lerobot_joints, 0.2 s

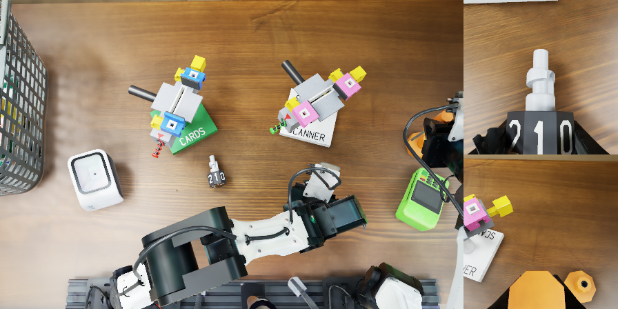R joints -28 58 51 -35 -23 -19, 299 -332 236, 79 3 -61, 4 -100 0, 20. L joints -71 118 69 -16 -31 -47, 224 -141 21, 60 -19 -78, -32 -95 -1, 40. Camera 30 32 906, 30 1 -95, 0 -100 -1
{"right_j1.pos": -27.6, "right_j2.pos": 57.6, "right_j3.pos": 51.1, "right_j4.pos": -34.7, "right_j5.pos": -23.3, "right_j6.pos": -19.4, "right_grip.pos": 19, "left_j1.pos": -71.2, "left_j2.pos": 117.7, "left_j3.pos": 68.6, "left_j4.pos": -16.1, "left_j5.pos": -30.8, "left_j6.pos": -46.7, "left_grip.pos": 39}

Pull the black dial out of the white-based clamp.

{"right_j1.pos": -35.9, "right_j2.pos": 57.5, "right_j3.pos": 46.4, "right_j4.pos": -33.7, "right_j5.pos": -25.0, "right_j6.pos": -22.9, "right_grip.pos": 0, "left_j1.pos": -72.1, "left_j2.pos": 119.6, "left_j3.pos": 69.9, "left_j4.pos": -14.0, "left_j5.pos": -34.8, "left_j6.pos": -48.3, "left_grip.pos": 23}
